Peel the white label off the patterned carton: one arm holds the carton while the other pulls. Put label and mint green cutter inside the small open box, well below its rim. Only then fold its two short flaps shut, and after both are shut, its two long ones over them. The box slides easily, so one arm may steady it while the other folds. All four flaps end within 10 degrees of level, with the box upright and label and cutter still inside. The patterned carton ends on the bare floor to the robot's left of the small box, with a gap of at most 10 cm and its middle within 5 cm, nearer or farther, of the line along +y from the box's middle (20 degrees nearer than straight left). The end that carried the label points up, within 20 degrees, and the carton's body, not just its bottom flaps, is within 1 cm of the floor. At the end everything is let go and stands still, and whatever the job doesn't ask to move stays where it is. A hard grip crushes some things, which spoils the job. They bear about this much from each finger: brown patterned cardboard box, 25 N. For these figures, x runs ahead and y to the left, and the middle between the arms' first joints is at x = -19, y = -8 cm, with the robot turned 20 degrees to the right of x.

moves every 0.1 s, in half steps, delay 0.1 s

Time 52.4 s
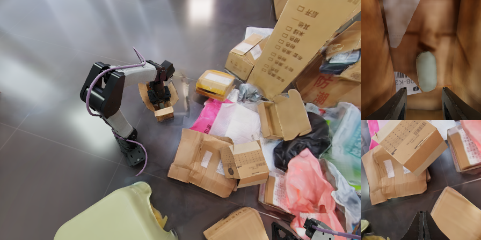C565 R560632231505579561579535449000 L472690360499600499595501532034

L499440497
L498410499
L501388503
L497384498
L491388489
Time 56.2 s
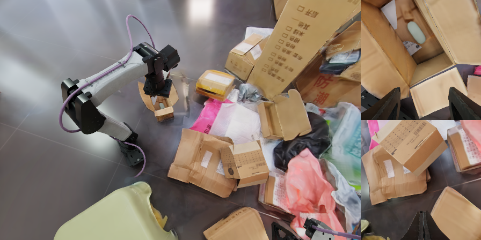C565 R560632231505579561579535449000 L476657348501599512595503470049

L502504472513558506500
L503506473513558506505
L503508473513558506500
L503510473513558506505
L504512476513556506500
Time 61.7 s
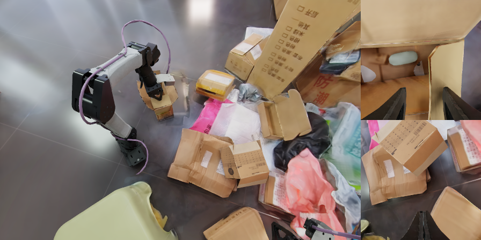C565 R560632231505579561579535449000 L472671359525596487531480407035

L504524491492502494500
L503526488492502494500
L502528487491502496500
L504522486492502494500
L505516489492502494500
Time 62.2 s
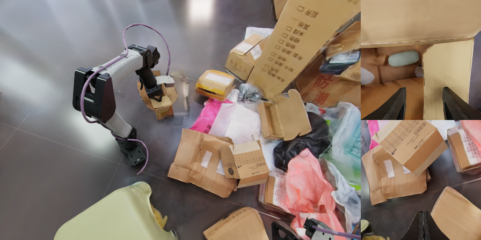C565 R560632231505579561579535449000 L472674358524596486531479407035

L505510489493502496500
L505510489493500496500
L505508489494500494500
L505508489494500494500
L505506489493500496500
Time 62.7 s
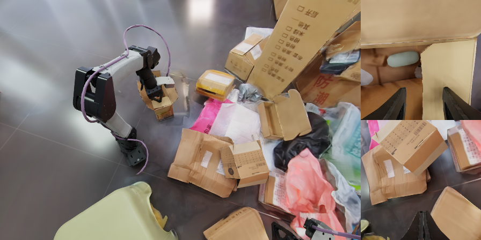C565 R560632231505579561579535449000 L472674358525596486531478407035

L504506491493502496500
L504506491495502497500
L503506492
L502504494
L499504494
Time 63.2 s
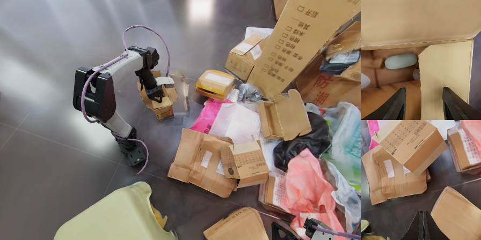C565 R560632231505579561579535449000 L472675358527595485530476408035

L498504496
L498504496
L498504496
L498504496
L498504496
L498504496
L498504496
L498504496
L497504498
L493468510502500504505
L487430523508500506505
L476408558525500509514
L465398592542502513511
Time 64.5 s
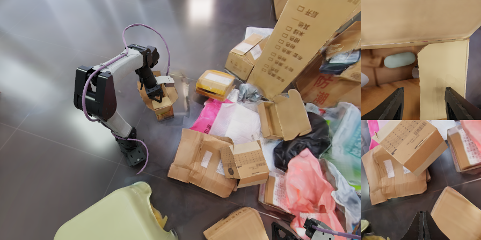C565 R560632231505579561579535449000 L473669360527595485529477407045

L454424602547500517519
L452450600543500519513
L457468589538502518507
L462478600542502516514
L465482611548502515514
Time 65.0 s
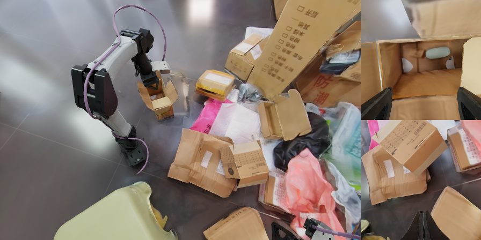C565 R560632231505579561579535449000 L466663376519598505529499404073

L468486618551500514507
L476482594541500510500
L483478568531500508500
L487496544523498506500
L487516537518498505500
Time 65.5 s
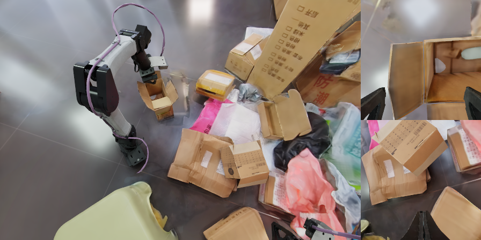C565 R560632231505579561579535449000 L463665386516597517527512405077

L487534534517496504491
L487538537517496504491
L492516538518496502486
L494496534518496502491
L496476531519496503479
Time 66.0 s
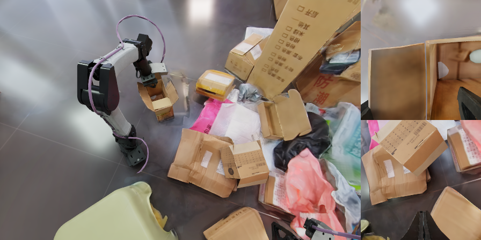C565 R560632231505579561579535449000 L463675386516597517527512405060

L495468526518496502484
L495464518515496503479
L495458511514496504487
L497456505512496503483
L497454505515496503489
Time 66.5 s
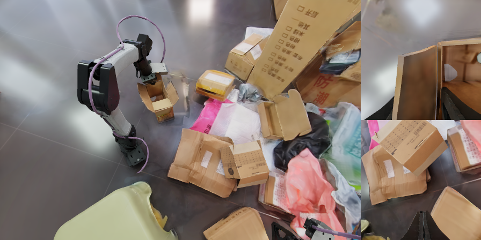C565 R560632231505579561579535449000 L462675386515597517527512405024

L500454500516496501486
L501458498516496501491
L502464494515494503491
L502468494513494502495
L500468500513494502500
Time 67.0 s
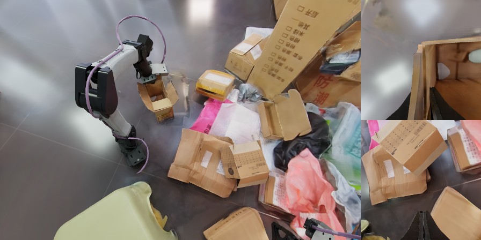C565 R560632231505579561579535449000 L464673383515597518527514405007

L496468507513494502500
L495468511513494502500
L495470511513494502500
L495468511513494502500
L494470508512494503500
L492474504508496503500
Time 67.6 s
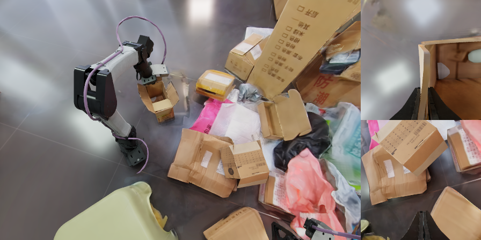C565 R560632231505579561579535449000 L464672382515597520528516405007

L497472501505498503500
L500466500
L503460499509498501517
L508454498511498498517
L511462495514498497518
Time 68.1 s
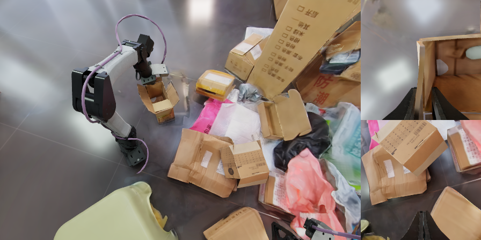C565 R560632231505579561579535449000 L464669380513597521528516405023

L512474493513498499509
L512494489510496499509
L509514482507496500505
L509522487506496499500
L509520494508496498500
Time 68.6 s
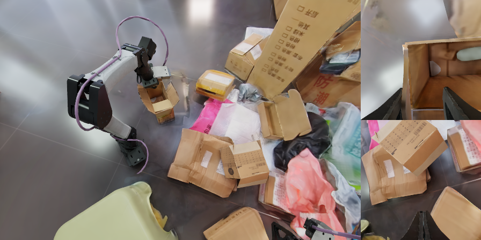C565 R560632231505579561579535449000 L466670374514596522527518406036

L508516503509496497500
L506512506508496498500
L503506509508496498500
L503504509507498500500
L502504508506498499500
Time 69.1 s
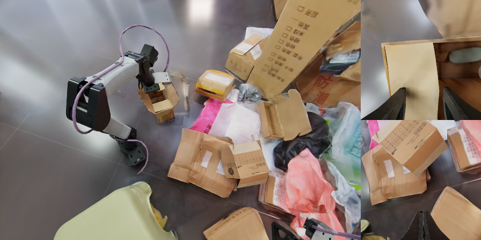C565 R560632231505579561579535449000 L466674372514596523528518406036

L501508506
L499510504
L499510504
L499510504
L499510504
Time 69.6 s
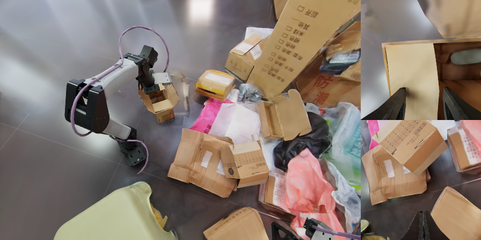C565 R560632231505579561579535449000 L466674372514596525528520406036

L501510503
L501510503
L501510503
L500510500
L501508498
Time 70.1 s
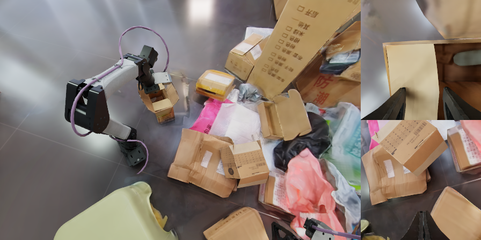C565 R560632231505579561579535449000 L466674373514595527529522407036

L501508496
L502508494
L502508494
L502508494
L502508494
L500478493496494499500
L498446489496488499500
L494440484498474496500
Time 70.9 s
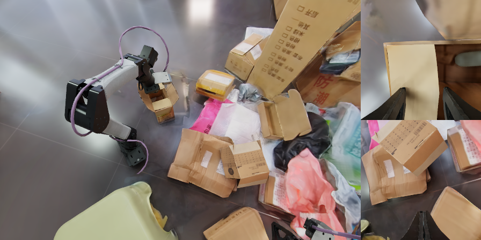C565 R560632231505579561579535449000 L466673372513596524532519407036

L488438485503460495500
L484442487510450492507
L481440489514444493507
L478442493516442494507
L477446492516440494500
